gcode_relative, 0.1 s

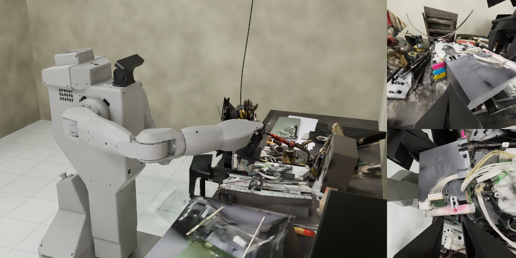R 633 55 126, -32 40 -86, 94 23 -25, 31. L 577 170 103, 96 -12 -24, -10 -99 11, 0. Base. Camera 1118 -1645 920, -37 87 -34, 92 39 0

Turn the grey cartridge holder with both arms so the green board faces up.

T1 G91 G1 X-3.8 Y4.0 Z0.7 A0.2 B0.1 C0.1 S32.2
T2 G91 G1 X0.3 Y-2.7 Z-0.1
